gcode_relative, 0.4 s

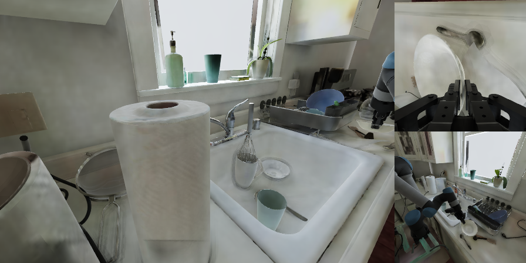R 285 -309 294, 5 -57 -82, -9 82 -57, 6. Camera 210 612 521, 76 -53 -38, -58 -82 -2

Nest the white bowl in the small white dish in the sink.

G91 G1 X2.0 Y24.6 Z4.0 A0.6 B-0.2 C-1.8 S0.0
